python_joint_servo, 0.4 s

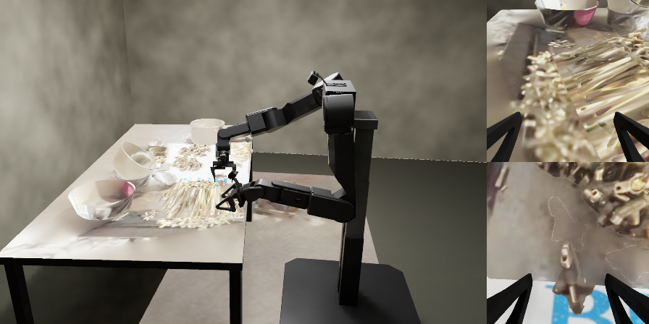R joints -56 23 63 -45 -1 74 -4, 494 -142 13, -9 57 -81, 99 16 0, 78. L joints -5 -5 1 105 6 -1 -33, 437 220 76, 92 -3 -39, -3 -100 1, 99. Camera 145 1778 819, 12 -93 -34, -99 -13 0
right.servo_j([-0.977, 0.409, 1.092, -0.790, -0.024, 1.296, -0.077])
right.gripper.move(0.078)
left.servo_j([-0.089, -0.088, 0.012, 1.833, 0.100, -0.014, -0.576])
left.gripper.move(0.099)

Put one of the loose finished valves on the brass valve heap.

right.servo_j([-0.971, 0.403, 1.091, -0.785, -0.036, 1.294, -0.057])
right.gripper.move(0.075)
